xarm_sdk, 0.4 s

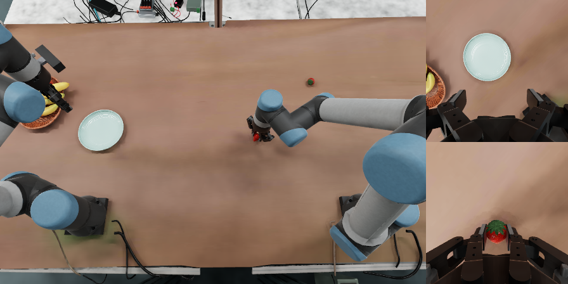R 326 -152 35, 0 0 -100, -74 -67 0, 26. L 326 522 335, 0 0 -100, -68 -73 0, 85. Camera -103 19 1033, 37 2 -93, 0 -100 -2
right.set_servo_cartesian([325.6, -152.1, 35.5, -180.0, 0.3, -48.0])
right.set_gripper_position(263)
left.set_servo_cartesian([326.4, 522.4, 335.4, 179.8, 0.1, -43.2])
left.set_gripper_position(850)

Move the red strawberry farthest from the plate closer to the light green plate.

right.set_servo_cartesian([323.6, -152.8, 33.3, -180.1, 0.3, -48.0])
right.set_gripper_position(462)
left.set_servo_cartesian([326.3, 522.4, 335.3, 179.8, 0.1, -43.2])
